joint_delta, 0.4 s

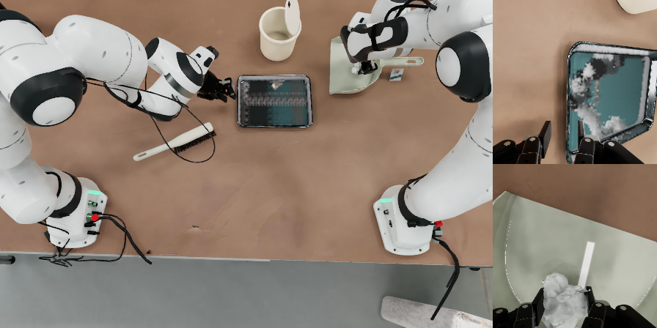R joints 24 21 -11 -133 7 153 -97, 504 -411 38, 0 0 -100, 96 27 0, 49. L joints -51 25 -4 -128 -90 162 31, 357 48 60, 1 -56 -83, 3 -83 56, 34. Camera -190 -8 1175, 27 -1 -96, 2 -100 1

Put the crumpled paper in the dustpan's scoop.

R496522506511506513492460 L498547495542482503521501
